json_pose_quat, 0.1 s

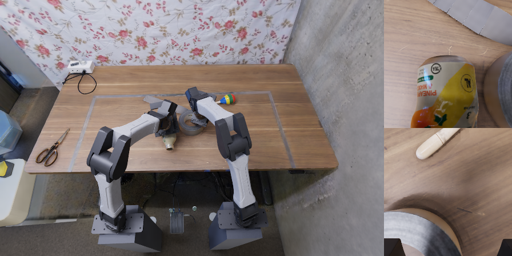R 446 -103 26, 37 -19 -91, -42 -91 1, 30. L 397 57 41, 53 0 -85, 15 -98 9, 62. Camera -139 -34 899, 55 -3 -84, -4 -100 1
{"right": {"position": [0.446, -0.103, 0.026], "rotation": [0.052, 0.954, -0.211, 0.207], "gripper": 0.030}, "left": {"position": [0.397, 0.057, 0.041], "rotation": [0.024, 0.958, 0.084, 0.273], "gripper": 0.062}}

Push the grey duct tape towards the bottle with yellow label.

{"right": {"position": [0.444, -0.101, 0.024], "rotation": [0.051, 0.957, -0.206, 0.200], "gripper": 0.000}, "left": {"position": [0.398, 0.052, 0.039], "rotation": [0.027, 0.957, 0.086, 0.275], "gripper": 0.022}}
